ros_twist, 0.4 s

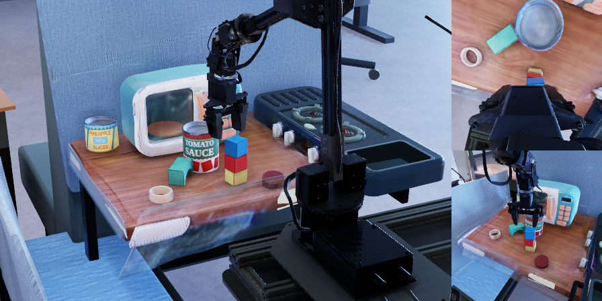R 298 37 112, 0 0 -100, 34 -94 0, 48. Camera -889 554 638, 84 -36 -40, -40 -92 0

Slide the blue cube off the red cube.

twist: {linear: {x: -0.002, y: -0.032, z: -0.009}, angular: {x: -0.01, y: 0.02, z: 0.22}}
gripper: {position: 0.048}
